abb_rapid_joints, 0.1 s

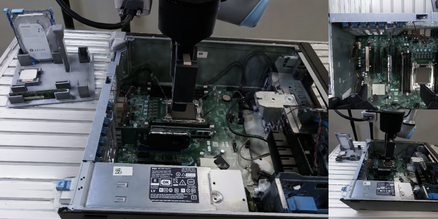R joints 63 -95 116 -111 -89 -115, 443 -73 202, -1 0 -100, -100 4 1, 88. Camera 764 -118 497, -68 5 -73, 2 100 5
MoveAbsJ [63.0,-95.4,115.9,-110.5,-89.4,-115.4], vmax, fine, tool0;
g_MoveTo 87.6;

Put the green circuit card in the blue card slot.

Stop;
